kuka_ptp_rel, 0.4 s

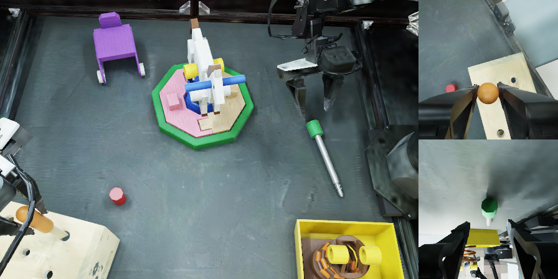R joints -49 18 26 18 86 -161, 129 -265 54, -66 -19 -73, 26 -96 1, 50. L joints -30 -27 29 0 57 -1, -159 191 247, -25 -44 -86, -87 50 0, 19. Camera -261 -11 699, 44 -4 -90, 1 -100 5

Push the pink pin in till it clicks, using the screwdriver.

R: GRIP(50.5)
L: PTP_REL {A1 0.00, A2 0.20, A3 1.84, A4 0.03, A5 -2.04, A6 -0.03}
L: GRIP(0.0)
